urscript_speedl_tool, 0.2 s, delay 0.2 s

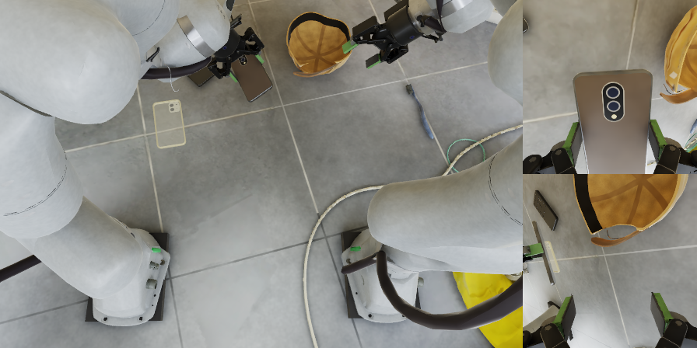R 264 738 594, -61 79 -1, 79 61 0, 87. L -7 796 596, 45 89 8, 81 -45 39, 78. Camera 920, 3 94 35, 100 -4 0

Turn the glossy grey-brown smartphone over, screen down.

speedl(in_tool([0.000, 0.000, 0.000, 0.00, -0.01, 0.00]), a=5) # right
rq_move(0) # right
speedl(in_tool([-0.025, -0.014, 0.076, 0.65, 0.20, -0.16]), a=5) # left
rq_move(146) # left
